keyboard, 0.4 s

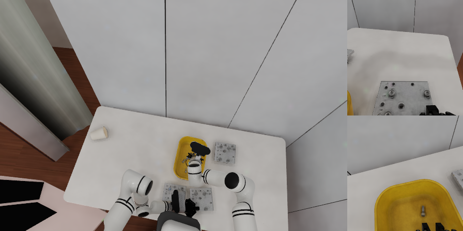R 150 1276 417, 12 85 52, 91 11 -39, 16. L 152 1305 148, 80 60 5, 7 0 -100, 0. Camera 1359, 2 89 46, 100 -2 0

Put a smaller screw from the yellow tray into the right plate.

R> d1 f15 w6 i4 q7 l7 x1 L> f1
